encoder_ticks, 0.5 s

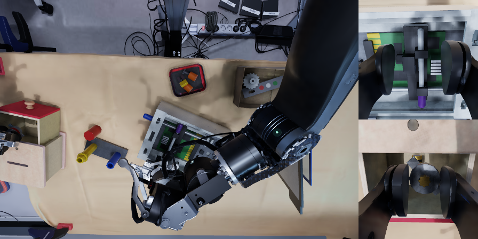R joints 38 64 -39 59 72 0 -61, 348 -466 116, 33 -10 -94, -22 -97 2, 28. L joints -67 0 71 63 -55 32 81, 419 -40 136, 28 -13 -95, -39 -92 1, 43. Camera 148 1 553, 32 -1 -95, -1 100 -2
2483,2774,1600,2717,2869,2048,1356,28,1286,2044,2852,2761,1422,2417,2967,43

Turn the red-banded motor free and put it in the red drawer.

2459,2678,1621,2584,2810,2123,1427,0,1282,2044,2856,2762,1422,2417,2967,44
